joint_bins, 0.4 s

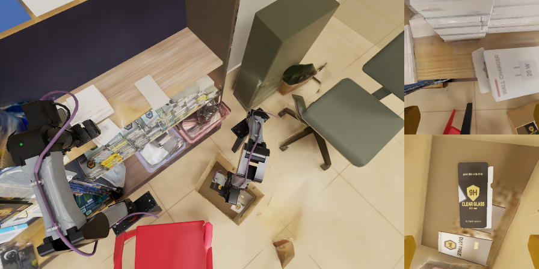R joints 126 149 64 -6 11 99, -161 -81 293, 17 10 -98, 45 -89 -1, 92. L joints -17 78 98 -84 -7 -13, 272 300 815, 44 0 -90, -3 -100 -2, 93. Camera -163 96 1425, 28 -22 -93, -61 -79 0

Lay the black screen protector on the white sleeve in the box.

128 128 128 128 129 128 255 128 128 128 128 128 128 255
